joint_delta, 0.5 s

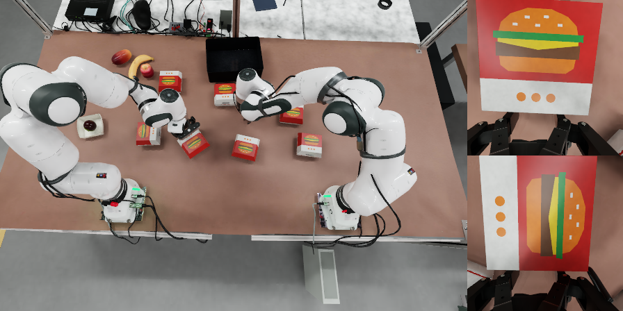R joints 32 41 14 -101 -16 142 119, 455 -48 19, 1 -1 -100, -88 -48 -1, 60. L joints 1 16 -35 -149 30 160 78, 329 256 24, -1 0 -100, -66 75 0, 59. Camera -143 -2 1133, 30 0 -95, 3 -100 1

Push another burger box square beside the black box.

R419442556388468539259501 L472441496418456543261499
